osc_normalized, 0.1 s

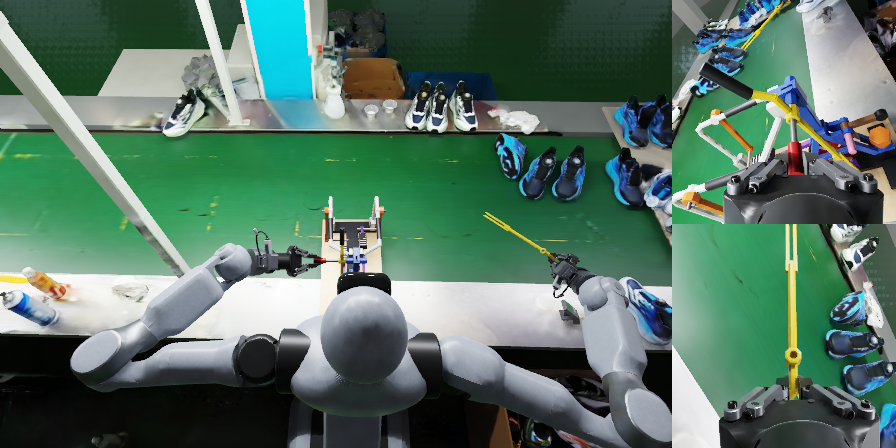R 424 -660 200, 76 -6 -64, 55 -46 70, 10. L 350 109 269, 32 -76 -57, -88 -1 -48, 16. Camera -192 33 1330, 54 2 -84, 3 -100 -1

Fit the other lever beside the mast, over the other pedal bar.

[-0.017, 0.101, 0.100, -0.071, -0.044, 0.065, 1.00, 0.000, 0.000, 0.000, 0.000, 0.000, 0.000, 1.00]
